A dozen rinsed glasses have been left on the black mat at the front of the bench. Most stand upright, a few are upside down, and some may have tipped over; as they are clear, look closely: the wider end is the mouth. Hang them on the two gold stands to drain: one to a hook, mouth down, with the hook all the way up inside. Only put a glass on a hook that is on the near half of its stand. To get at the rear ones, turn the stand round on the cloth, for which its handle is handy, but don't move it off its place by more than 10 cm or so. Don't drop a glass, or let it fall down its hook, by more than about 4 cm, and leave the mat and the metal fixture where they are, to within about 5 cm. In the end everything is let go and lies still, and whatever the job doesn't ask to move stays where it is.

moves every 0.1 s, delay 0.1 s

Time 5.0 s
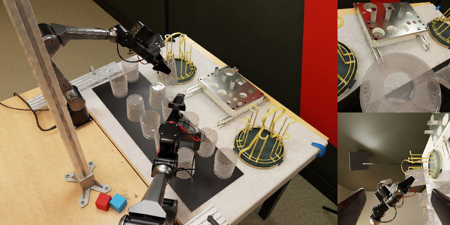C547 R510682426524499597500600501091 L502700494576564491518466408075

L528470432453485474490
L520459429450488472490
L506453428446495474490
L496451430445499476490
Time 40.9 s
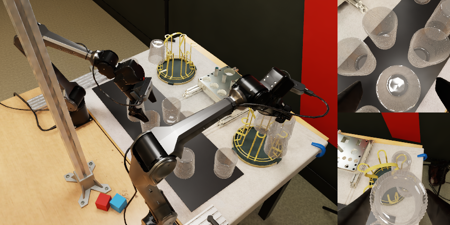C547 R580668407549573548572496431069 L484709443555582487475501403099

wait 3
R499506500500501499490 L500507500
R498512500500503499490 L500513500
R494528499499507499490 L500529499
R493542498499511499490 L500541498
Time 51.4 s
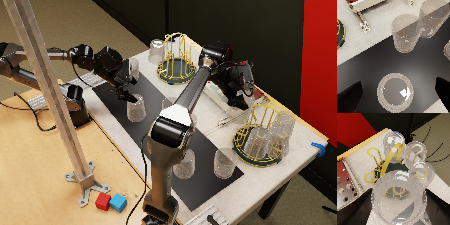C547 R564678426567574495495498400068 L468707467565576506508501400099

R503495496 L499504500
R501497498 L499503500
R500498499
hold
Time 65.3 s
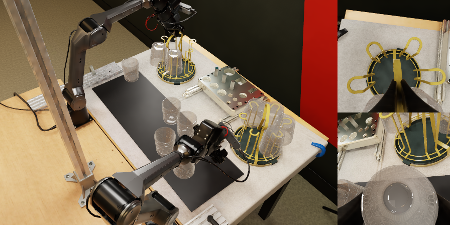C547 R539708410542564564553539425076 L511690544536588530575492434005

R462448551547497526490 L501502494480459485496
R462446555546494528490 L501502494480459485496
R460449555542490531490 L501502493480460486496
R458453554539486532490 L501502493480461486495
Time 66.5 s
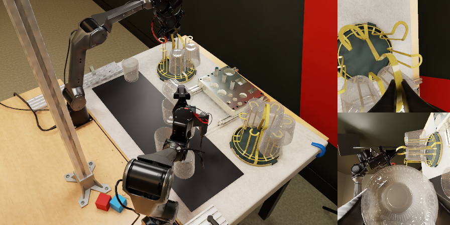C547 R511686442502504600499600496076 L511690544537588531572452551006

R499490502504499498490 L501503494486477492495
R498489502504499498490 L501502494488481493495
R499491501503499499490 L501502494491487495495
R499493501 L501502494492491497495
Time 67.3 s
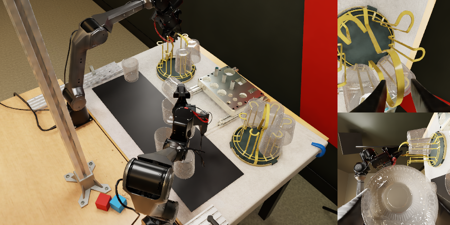C547 R511684442501502600499600498076 L511690544537588529549455575033

L493475488500501499500
L491461484
L502457469506508492500
L513459457510514486500
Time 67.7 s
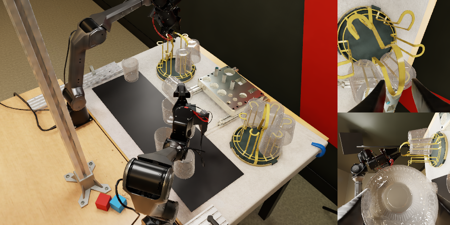C547 R511684442501501600500600499076 L510682539539588528549455574035

L521471441514521480500
L524481433517525477500
L516489426518526475540
L508490423518526473540
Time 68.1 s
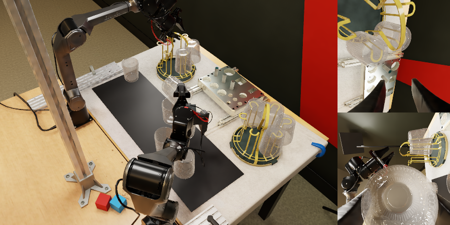C547 R511684442501501600500600499076 L515676520561574527552436556043

L494492421518526471539
L484494420518525471520
L471499421518525470508
L462502423518524469500
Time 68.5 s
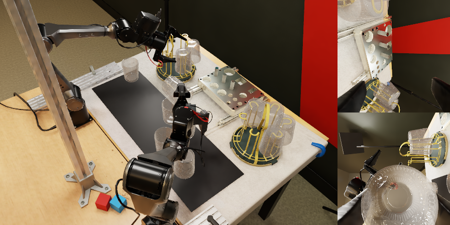C547 R511684442501501600500600499076 L510677490589544514540412526089

L451507427517523469500
L443510430516522468500
L453508441513517473500
L465505451510513478500
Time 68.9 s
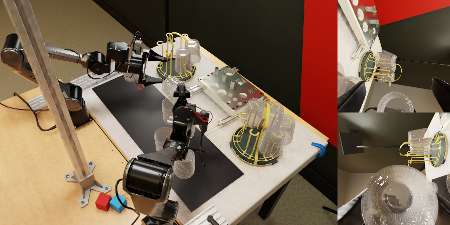C547 R511684442501501600500600499076 L492684466599513494513401505089

L487498464506507486500
L501494474503502491500
L507494486502499495500
L506496493502498498500
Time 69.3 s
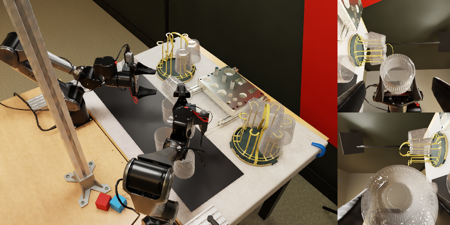C547 R511684442501501600500600499076 L489683456599501485501400501089

L504497498
L503495500
L502496501
L502497501
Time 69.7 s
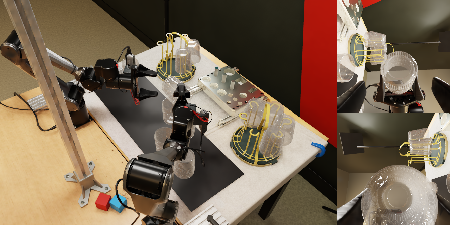C547 R511684442501501600500600499076 L490684454599501486501400500089

L502498501
L502498501
L502498501
L501498501
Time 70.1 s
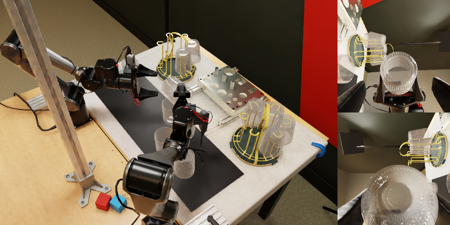C547 R511684442501501600500600499076 L490683454599501487501400499089

hold
hold
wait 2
L506500498
L512500496499499500500
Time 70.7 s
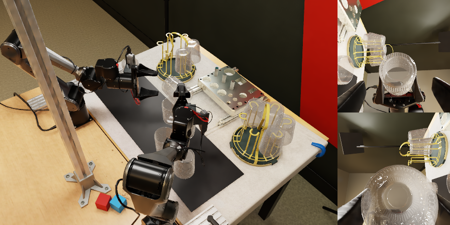C547 R511684442501501600500600499076 L491683454599502487501400499089

L526499490499497499500
L538497486499496499500
L539496488499497498500
L535495491499498498500
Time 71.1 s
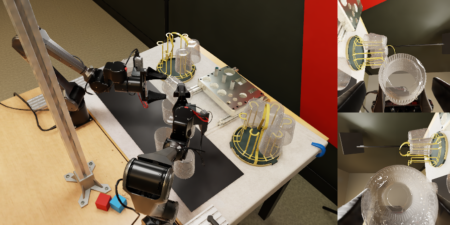C547 R511684442501501600500600499076 L502684451600503491502400499089

L521497495
L510498497
L503498499500500499460
L500498499500500499460
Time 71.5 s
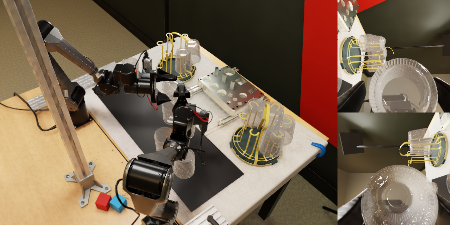C547 R511684442501501600500600499076 L507684449600502491502400499082

L500498499500500499460
L500501499500500500460
R500499499500500500525 L500501499500500500460
R500499499500500500526 L500501499500500500460
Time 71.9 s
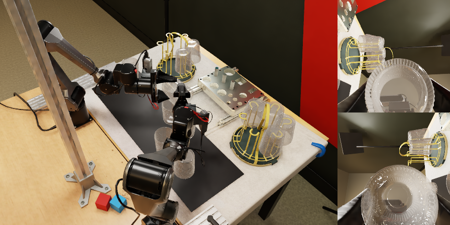C547 R511684442501501600500600499079 L507683449600501491501400499071

R503500489500500500521 L497500502
R505505480 L495498505
R507510469496500498500 L494496518504499501490
R510515463493501495500 L493496532509496503490
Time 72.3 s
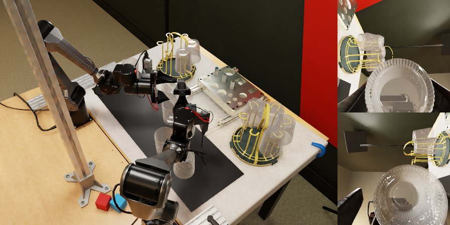C547 R511680439500498600501600502100 L507683449600501490501400499071

R505525478486500486500 L503490550522493510490
R498534494480499478500 L513484560534490515490
R490545506473496471500 L512469563539493518490
R485548509470494466500 L505456564540495518490
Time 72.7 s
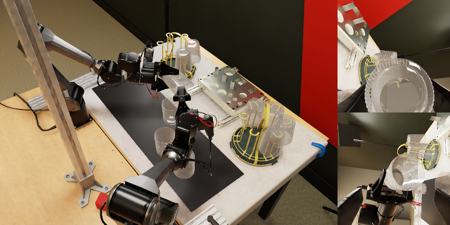C547 R512684434499511599524597489100 L510682468598520503519407469071

R482548505469491462500 L491452564538498519490
R482549501468489460500 L480453563536499521490
R481550493467485459500 L474459562534502523490
R480550487466481458500 L471464561533504524490
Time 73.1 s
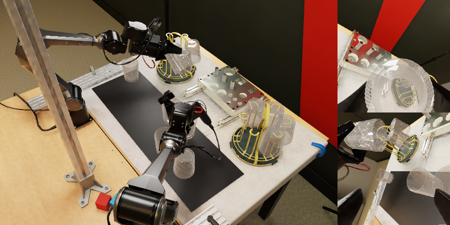C547 R505692436498536593560575473100 L508671487591537516539431439071

R481548479465477457500 L474474565530507525490
R482545473465474457500 L478485569528509527490
R486539469468474462500 L479496574524512528490
R489534468471475467500 L478502577522514527490
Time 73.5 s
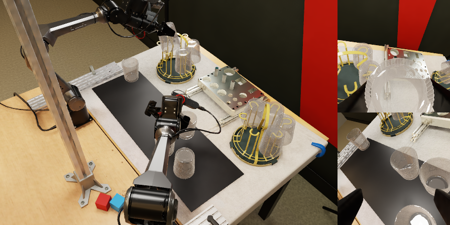C547 R497701432499566575595523481100 L500664514576559526548474416071

R494528472477481477500 L475504570517514523490
R498523477482487484500 L473504562514514519490
R501519483487494491500 L477500544509512513490
R502517488490498495500 L482496530506509508490
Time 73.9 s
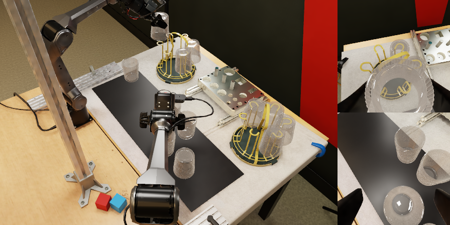C547 R495704426501577564600501497100 L492669537563573527539501408071

R502516490492500498500 L490492513503506502490
R502516491493501499500 L495489503502504499490
R502515491493501499500 L498488499501502497490
R502515491493501499500 L499488498500501497490
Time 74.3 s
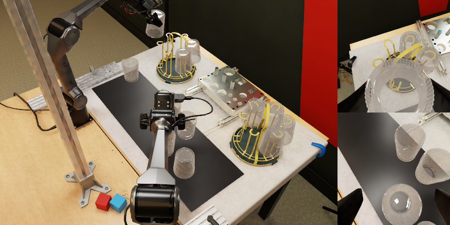C547 R495705426502578563600500497100 L490670541560576525534505406071

R502514492494501499500 L499488498500500497490
R501510494495501499500 L499488498500500497490
R501507496497500500500 L499490499
R500505497 L499492499
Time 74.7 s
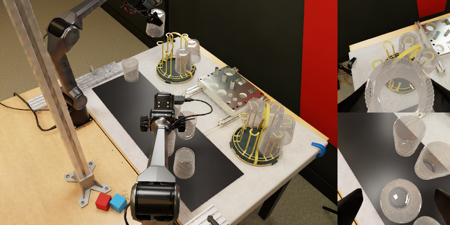C547 R495707425503580559600499497100 L490669541561575525533504406071

R500503498 L499494499
R499501500 L499496499
L499498500
hold
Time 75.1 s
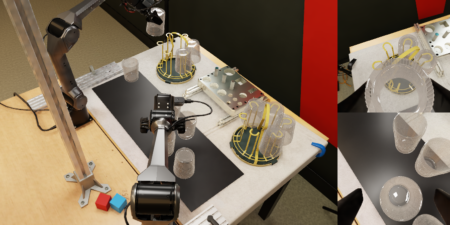C547 R495708424503581558600499497100 L490668540562574525533504406071

hold
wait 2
R500506500 L501503502500504499490
R501512500 L502506504500508499490
R502529500 L503516508501516497490
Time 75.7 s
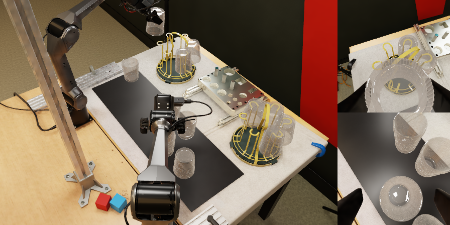C547 R495709424503581558600499497100 L490667541563573524532503405071

R502543501 L505528513501522496490
R502545501 L505544511501518497490
R502539502 L504555507500511498490
R502522503 L504560503500505500490
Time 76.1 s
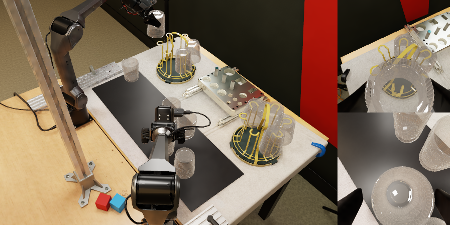C547 R495723423503582557600498497100 L490675544570570513515502401071

R502509504 L506559501
R501501503502501500460 L506557502
R501499502501501500460 L505557501
R501498501501501500460 L503556499
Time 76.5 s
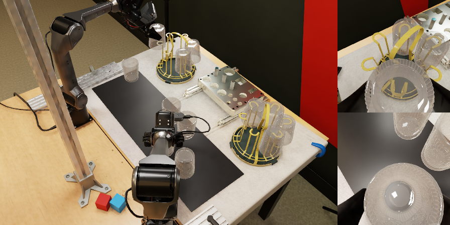C547 R496727423503581558600498497075 L491694544571570511513502401071

R500496501501500500460 L503548499
R500479502501501501460 L503531499
R501462503502502502460 L502518499
R504443515510512511490 L502510499501501500514
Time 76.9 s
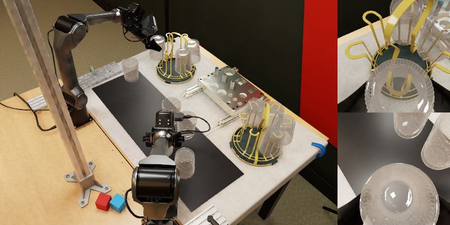C547 R496725422503583555600498497075 L491705544571570511513502401071

R507430530519521519490 L501507498501501500508
R510422539526528529490 L496499497500501500505
R512417541529530534490 L489493494
R514417539531529537490 L480480492498501502500
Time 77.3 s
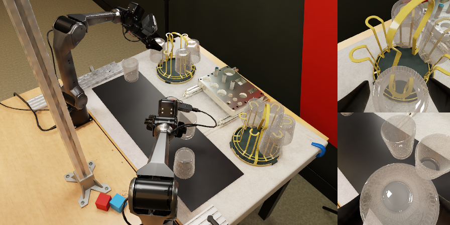C547 R498707431501572569593525472075 L491702545572568512513504401078

R515418537532527537490 L472470492498501503500
R516430533532523538490 L480460489498500502500
R517440530532520538490 L491455486496499502500
R517457523532516538490 L518476466490494498500
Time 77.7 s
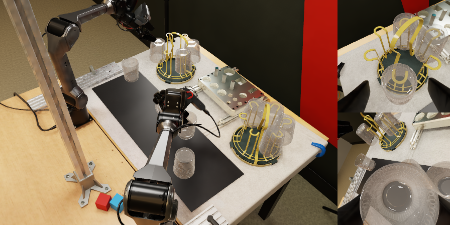C547 R503691440500552586567564461075 L485688544572568513514505401078

R517473517530513537490 L539499447485488494500
R515484507529510536490 L548517430479484490512
R514485500528507535490 L548523426477482487512
R510481495526504529490 L538519424474483483506
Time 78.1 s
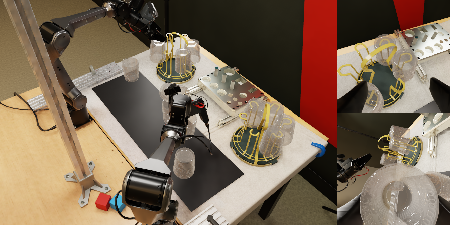C547 R508689445501526597528593475075 L496682526578562512525488404086

R507477493523502524490 L531514422472483481500
R504476494518500515490 L519510420468485479500
R503478496513500509490 L511509418465487477500
R502481498509500503490 L498508419461491477500
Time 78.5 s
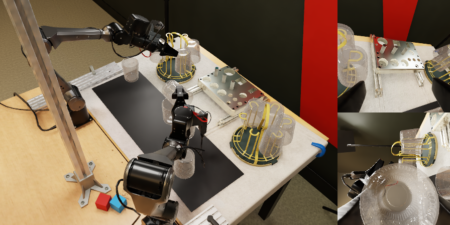C547 R510687443501507600501600493075 L506683494590543507532447421089

R502484499507500501490 L490507420457493476500
R502485499506500500490 L478506425453497478500
R501485500505500500490 L470505429450500479500
R501485500505500499490 L467506445455502483500
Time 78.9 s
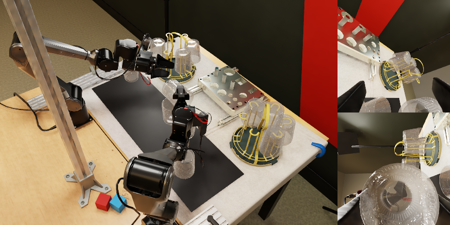C547 R510687442501505600499600495075 L502682470598521496517413454089

R501486500505500499490 L468506457460503487500
R501488500504500499490 L476507474472502492500
R501490500 L484509486482501496500
R500493500 L492510495492499500500
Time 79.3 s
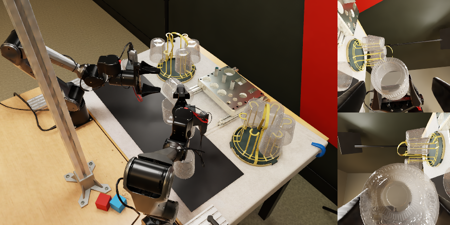C547 R511685442501502600500600498075 L492680455599500486499400497089

R500495501 L496512499497499502500
R500498501 L498513501500498503500
L499514502501498503500
L499514502501498503500
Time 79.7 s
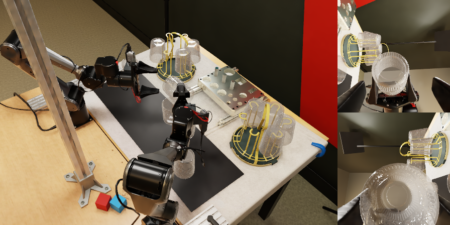C547 R511683442501501600500600499075 L491679454599498486498400500089

L499514502501498503500
L499513501501498503500
L500509501
L501506501
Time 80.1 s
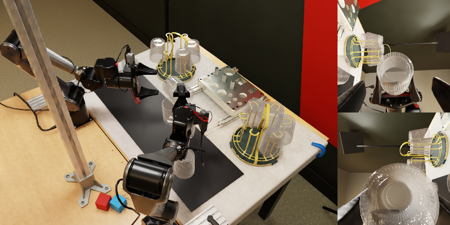C547 R511683442501501600500600499075 L490682454599500487500400500089

L501503500
hold
hold
hold
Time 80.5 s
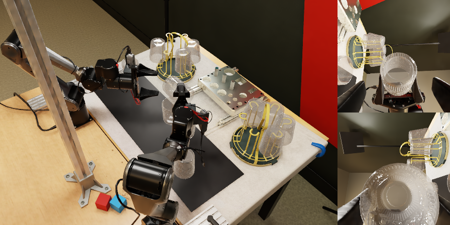C547 R511683442501501600500600499075 L490683455599501488500400499089

L505500498
L511499496
L525497492
L537492488
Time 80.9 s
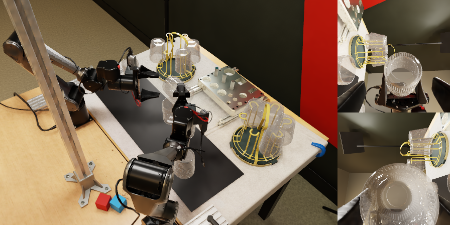C547 R511683442501501600500600499075 L493685454599503488503400499089

L535490490
L528491493
L516492497
L508493498
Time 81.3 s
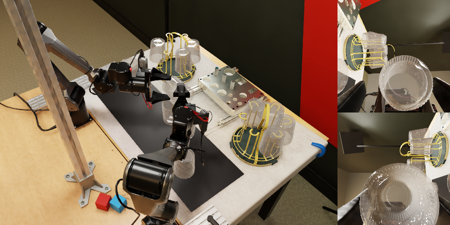C547 R511683442501501600500600499075 L503685451599503488502400499089

L504493499500499498460
L502493500500499498460
L502496500500500499460
L502499499500500500460
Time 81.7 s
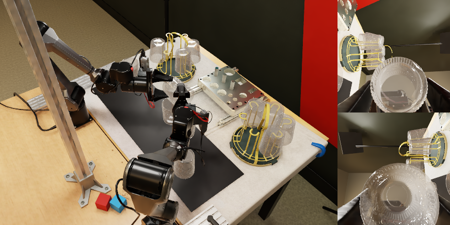C547 R511684442501502600500600498075 L504683450599500488500400499068

R500498499501500500526 L501499499500500500460
R500498499501500500526 L501499500500500500460
R503499489501500500521 L499499502
R505503480 L496495505
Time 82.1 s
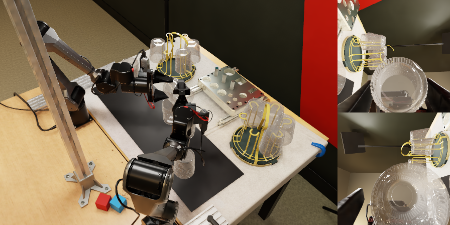C547 R511682442501499600500600501100 L504684450599502488502400499068

R509508467496501497500 L498495519503497501490
R514512459494503494500 L500497534506493504490
R515523467486505484500 L518498555516484513490
R514531478480507475500 L535498568524479521490
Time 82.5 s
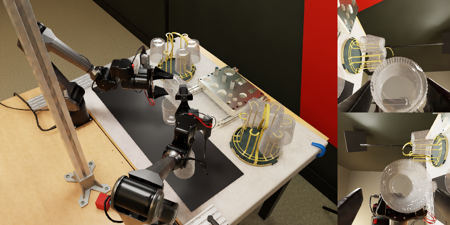C547 R514680431502500600508600500100 L505685458599509493508401492068

R510544484472505468500 L538487575529478526490
R509549485467505464500 L533480580530478528490
R509549480464502461500 L517478583530480532490
R507549475462499460500 L505479584529482535490
